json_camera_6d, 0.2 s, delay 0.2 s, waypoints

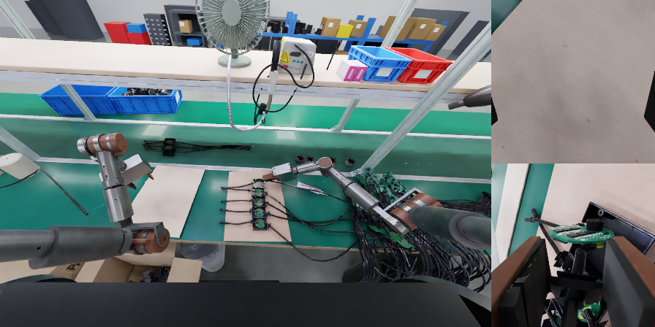R 109 77 818, -87 28 41, 49 31 82, 25. L -469 81 711, -4 46 89, 80 -52 30, 72. Base. Head 0 49. Camera 720, 4 -67 -74
{"right": {"position": [0.109, 0.077, 0.818], "rotation": [-0.098, -0.911, 0.402, 0.486, 0.309, 0.818], "gripper": 0.025}, "left": {"position": [-0.469, 0.081, 0.711], "rotation": [-0.603, -0.719, 0.346, 0.797, -0.524, 0.301], "gripper": 0.072}, "base": [0.000, 0.000, 0.000], "head": [0.000, 0.851]}

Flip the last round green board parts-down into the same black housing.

{"right": {"position": [0.108, 0.076, 0.819], "rotation": [0.245, -0.434, 0.867, 0.402, 0.859, 0.317], "gripper": 0.018}, "left": {"position": [-0.470, 0.081, 0.711], "rotation": [-0.606, -0.719, 0.342, 0.795, -0.527, 0.300], "gripper": 0.072}, "base": [0.000, 0.000, 0.000], "head": [0.000, 0.847]}
